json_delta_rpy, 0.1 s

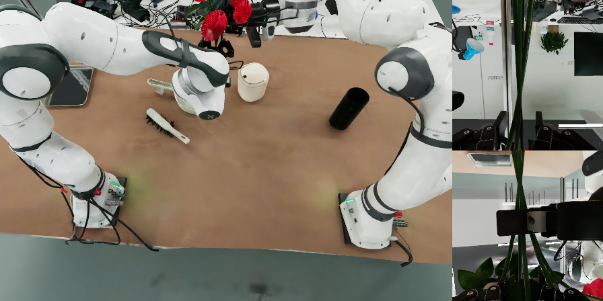R 493 104 447, -27 96 -3, -96 -27 0, 38. L 507 97 375, 100 4 0, -4 100 0, 36. Camera -289 14 1030, 45 2 -89, 7 -100 1

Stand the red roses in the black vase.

{"right": {"position": {"x": 0.2, "y": 0.4, "z": 0.2}, "rotation": {"roll": 0.2, "pitch": 0.2, "yaw": -0.2}, "grip": 0.00}, "left": {"grip": 0.00}}
